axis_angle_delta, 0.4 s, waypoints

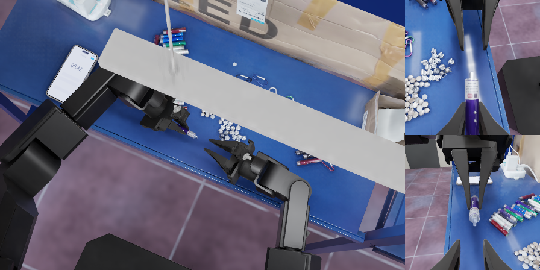R 476 -26 129, 11 98 -18, 99 -11 0, 22. L 488 54 130, -9 -71 -70, -99 13 0, 12. Camera 207 -108 1387, 22 9 -97, 40 -92 1

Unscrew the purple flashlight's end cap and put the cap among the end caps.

right position: 0.5 1.6 0.0; rotation: -0.79 -0.01 -0.61 0.3; gripper: 2.3
left position: 0.2 0.7 -0.1; rotation: 0.72 0.04 0.69 1.2; gripper: 0.0
